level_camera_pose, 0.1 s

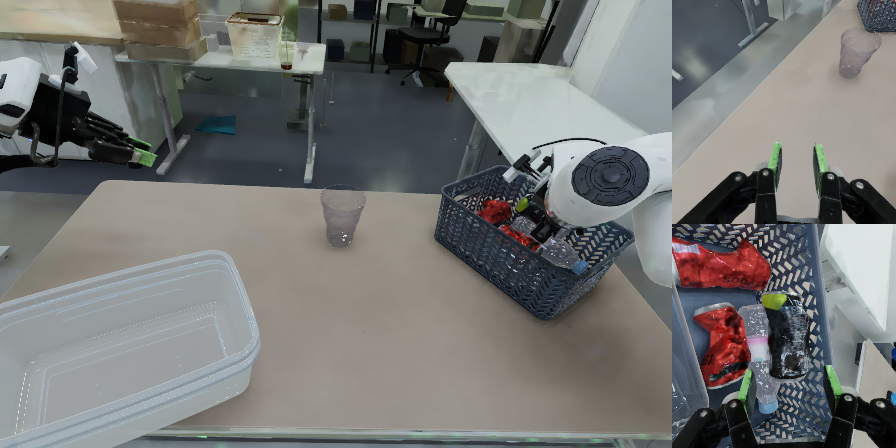R 459 423 590, 40 63 66, 61 -73 33, 67. L -310 333 584, 68 60 43, 54 0 -84, 34. Camera 552, 4 62 78, 100 -6 0
R615606397540563566561427533067 L423583396568560543554500416034

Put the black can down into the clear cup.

R615606397540563566561428533067
